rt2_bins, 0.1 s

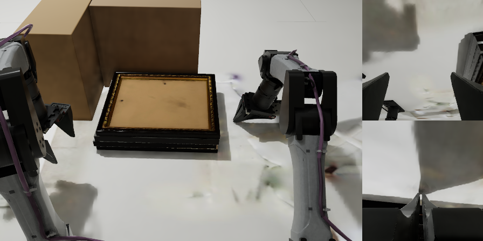R 511 -159 12, 12 22 -97, -99 3 -11, 3. L 273 305 130, -3 -4 -100, 98 -18 -2, 86. Camera -241 7 698, 73 1 -68, 3 -100 1

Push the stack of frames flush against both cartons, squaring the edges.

0 127 141 129 132 128 130 246 128 128 128 128 128 128 1
